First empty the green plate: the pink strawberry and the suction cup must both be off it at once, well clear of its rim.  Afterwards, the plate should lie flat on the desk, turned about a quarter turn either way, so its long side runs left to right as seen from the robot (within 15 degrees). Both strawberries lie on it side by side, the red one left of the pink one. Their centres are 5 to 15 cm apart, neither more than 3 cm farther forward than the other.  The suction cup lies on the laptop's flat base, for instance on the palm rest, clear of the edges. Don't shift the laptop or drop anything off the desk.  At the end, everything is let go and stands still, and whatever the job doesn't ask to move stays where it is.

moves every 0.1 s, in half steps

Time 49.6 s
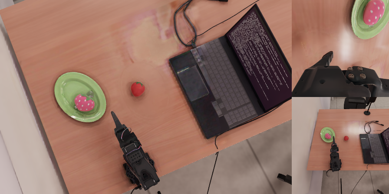C577 R474883308470580552535560428116

R486500507489508506460
R471498516479516513460
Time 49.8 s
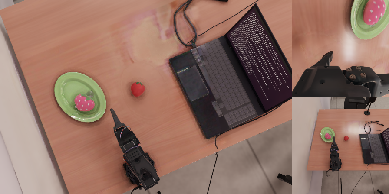C577 R472884309470583548530556423095

R448496526465528516470
R453496523471524512490
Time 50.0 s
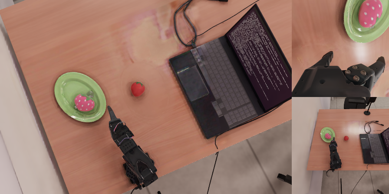C577 R467884312471587540519546413076

R440498533466536509500
R412496547450560509500
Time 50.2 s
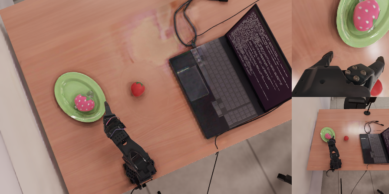C577 R461884316474591531501533405075

R398494556451566503500
R404496552457566495500
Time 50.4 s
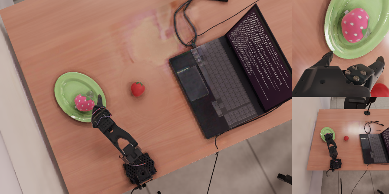C577 R452883320479595522482518403075

R412496549466560492500
R430500536475548493500
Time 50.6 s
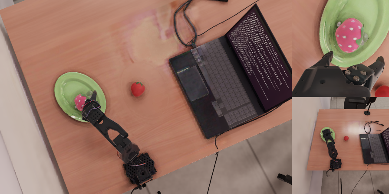C577 R446883324484598515467510406075

R445500527487538501500
R454500522497532507500
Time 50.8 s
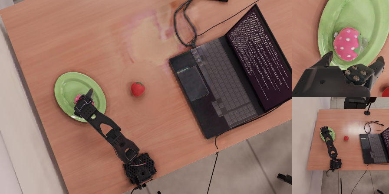C577 R441884327486598513455505411075

R476498511503514508500
R495496502
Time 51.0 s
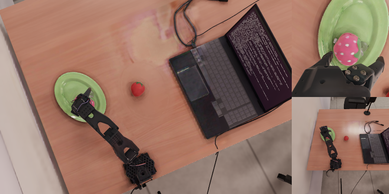C577 R439884327484598514452505413075

hold
hold
R498522499495500496500
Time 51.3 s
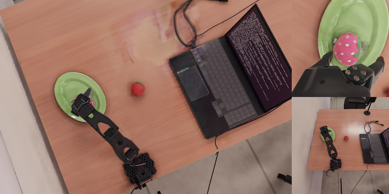C577 R439884327484598514452505413075

R499546497492500492500
R500548500492500492500
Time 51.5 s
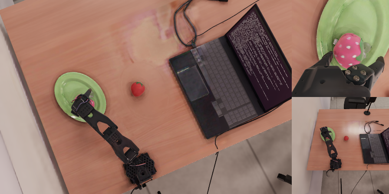C577 R439889327488599511452504412075

R503540503494500493500
R502524505497500497460
